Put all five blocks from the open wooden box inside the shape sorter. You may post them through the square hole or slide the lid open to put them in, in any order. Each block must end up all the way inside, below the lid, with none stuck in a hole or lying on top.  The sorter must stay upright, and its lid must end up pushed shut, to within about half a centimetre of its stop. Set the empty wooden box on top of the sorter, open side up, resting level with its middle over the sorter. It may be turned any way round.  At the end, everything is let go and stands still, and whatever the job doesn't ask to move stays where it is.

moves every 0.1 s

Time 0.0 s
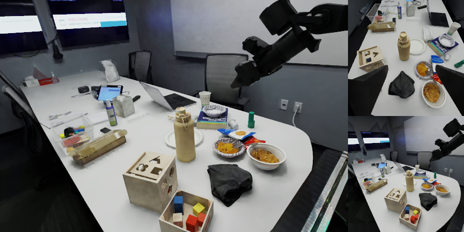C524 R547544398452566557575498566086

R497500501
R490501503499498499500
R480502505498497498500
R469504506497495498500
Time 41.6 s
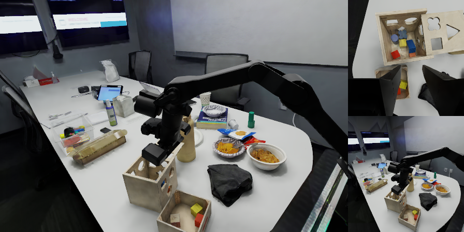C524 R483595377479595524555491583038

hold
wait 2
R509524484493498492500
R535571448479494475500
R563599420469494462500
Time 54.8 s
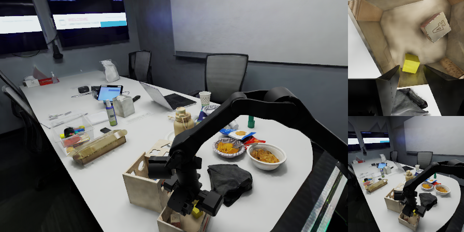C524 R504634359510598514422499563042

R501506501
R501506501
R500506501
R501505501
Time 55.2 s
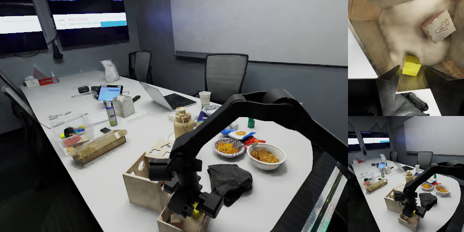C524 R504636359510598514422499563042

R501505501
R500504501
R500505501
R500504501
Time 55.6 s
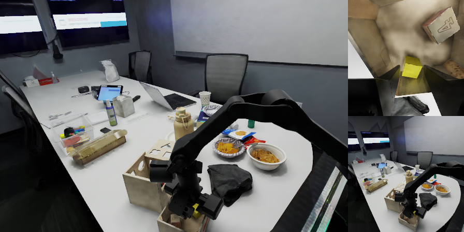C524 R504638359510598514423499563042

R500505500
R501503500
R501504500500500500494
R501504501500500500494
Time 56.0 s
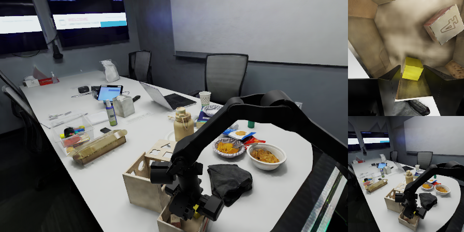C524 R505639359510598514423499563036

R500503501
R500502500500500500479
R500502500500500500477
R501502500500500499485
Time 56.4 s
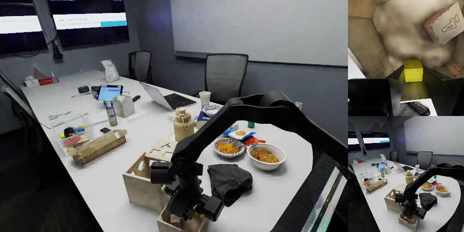C524 R505640360510598514423499563026

R500501500500500500487
R500501501500500500487
R501501500500500500487
hold
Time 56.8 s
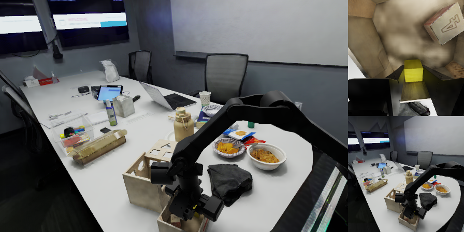C524 R505640360510598514423499563026

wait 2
R504486498
R507472496
R505469496501507504490
R504473497501514507490
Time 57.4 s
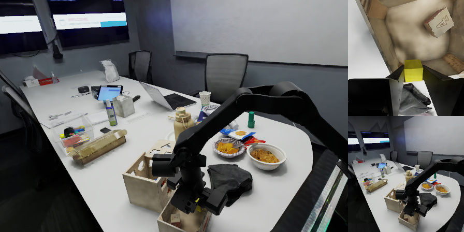C524 R507631358509599515426496567026

R500476500501518509490
R498475502501518510490
R493476505500518510490
R491478506500518510490
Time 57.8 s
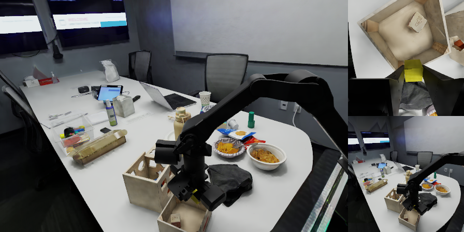C524 R505622359500599515446487583026

R487480508499518510490
R485482510499517510490
R484484510498517510490
R484483511498517510490
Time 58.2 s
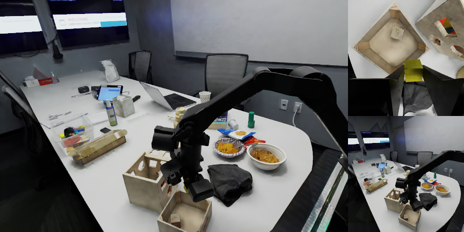C524 R500616363492598516467483593026

R484483511498518510490
R484483511498518510490
R484482511497517510490
R484483511496517510490
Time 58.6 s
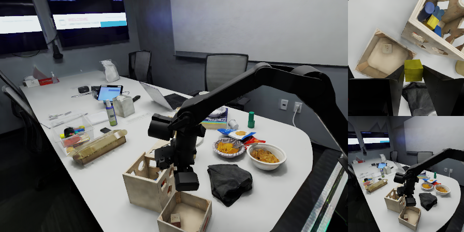C524 R493609368482597516496483598026

R484483511496517510490
R484484510496517510490
R484484511495517510490
R484483511494516510490
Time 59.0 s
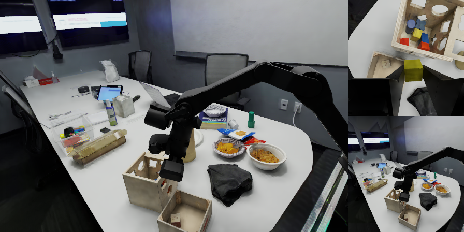C524 R487604372474595516521490597026

R485484511494516510490
R485484509494515510490
R491490506497509506490
R496496502499503502490
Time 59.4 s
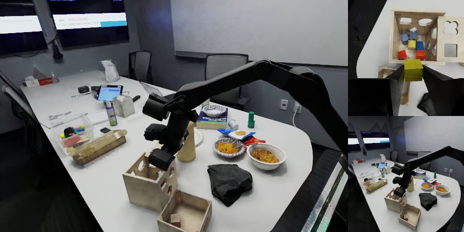C524 R482600375467593515538499592026

hold
hold
hold
R500497501
hold
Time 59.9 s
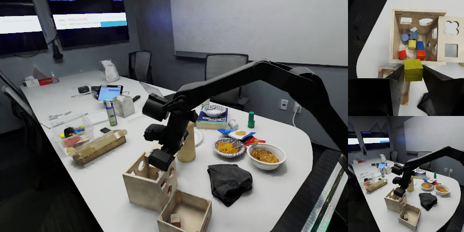C524 R482600375467593515538499592026

hold
hold
hold
R495502503
R490504506
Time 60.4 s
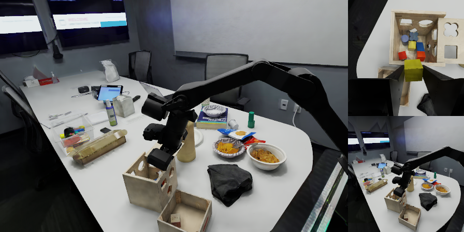C524 R480600375467593515538499593026

R488504508
R488505507
R488505508
R488505508
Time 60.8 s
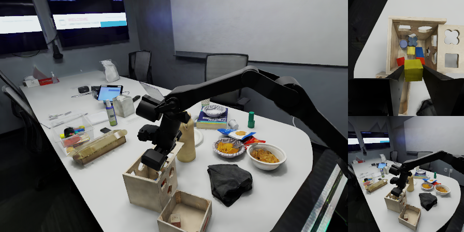C524 R476602379467593515538498592026

R492503505
R494507503
R495512502
R494515502
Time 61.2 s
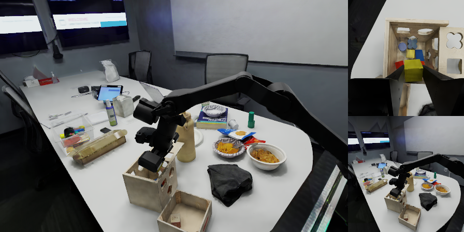C524 R473605380467593515538498592026

R495514502
R494514502
R494514503
R494514502
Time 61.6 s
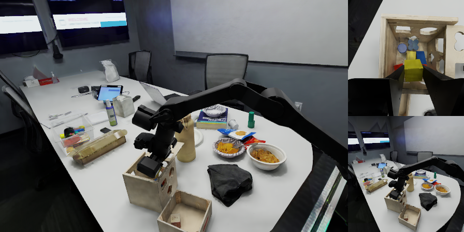C524 R471611381467593515538498592026

R495513503
R497509502
R496509501
R495512502
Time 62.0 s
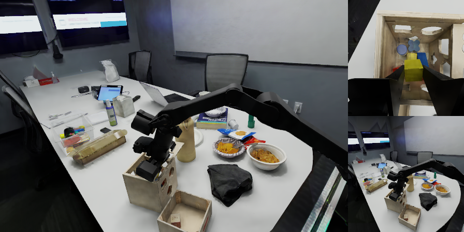C524 R470614381467593515538498592026

R495513502
R498508501500500500514
R499501500500500501514
R500500500500500500511
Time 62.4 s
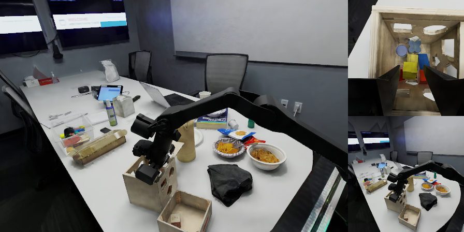C524 R469617382467593515538499592041

hold
R504490498
R508482496
R514469493
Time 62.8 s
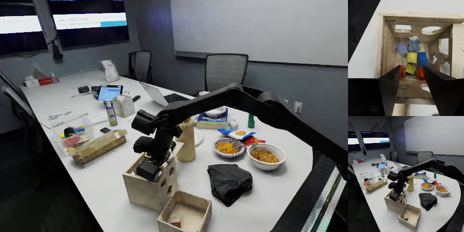C524 R471612381467593515538499593039

R518462491
R521464482
R521470473
R519480474
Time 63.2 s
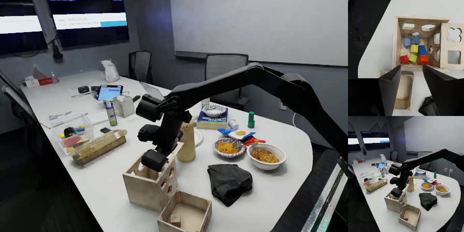C524 R478599373467593515537499593039

R514485479
R508492490
R502498497
hold
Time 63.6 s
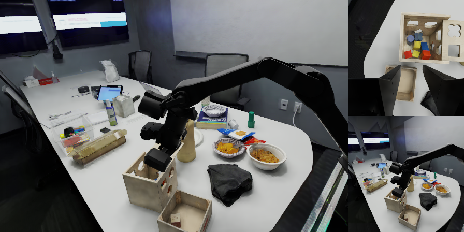C524 R481595369467593515537499593039

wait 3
R501504498500499500500
R502516493500494499500
R504531484500488498500
R509543478500484497500
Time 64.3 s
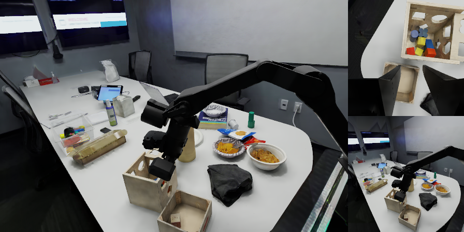C524 R482604366467594512528498596039

R514549473500481498500
R518548472500481498500
R520543473500482499500
R518532478500486499500
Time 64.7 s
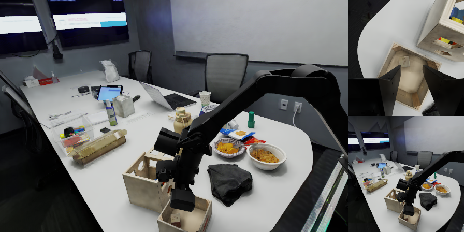C524 R489620356467594504506498600039

R513520486500491500500
R506508495500496500500
hold
hold
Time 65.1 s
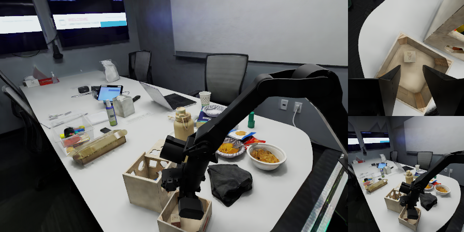C524 R492624353467594501498498600039

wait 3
R497505500
R495510500
R495514499
R495513499
